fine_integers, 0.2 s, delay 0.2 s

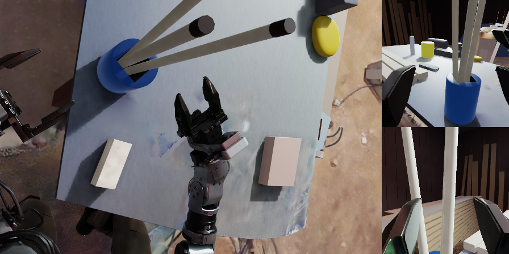R 347 41 226, 53 70 47, 81 -59 -3, 50. L 277 242 193, 78 -58 21, -60 -80 4, 81. Camera 182 279 789, 17 -41 -90, 33 -84 44
34734,4118,22610,-11714,-5608,-19283,4971,27730,24223,19258,16260,-5058,19900,8087

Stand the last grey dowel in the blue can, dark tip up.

32835,3054,24042,-11231,-5750,-19192,5033,27717,24207,19256,16278,-5056,19903,8180
